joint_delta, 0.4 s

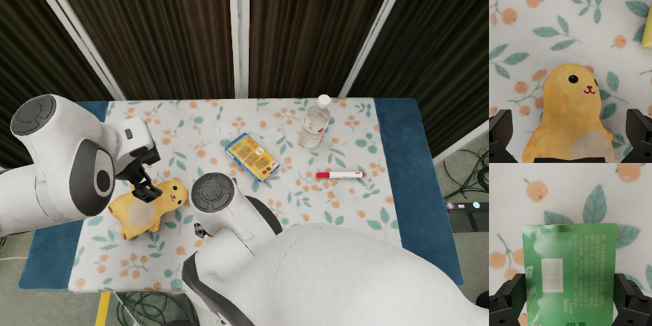R joints 22 6 16 -150 -5 156 -14, 335 25 85, 0 0 -100, 21 -98 0, 64. L joints -10 -11 6 -151 -16 144 29, 440 196 196, 8 -19 -98, -90 -43 0, 85. Camera 191 -33 868, 39 2 -92, 0 -100 -2

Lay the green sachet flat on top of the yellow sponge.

R501502499502498501501485 L500500500500500500500501
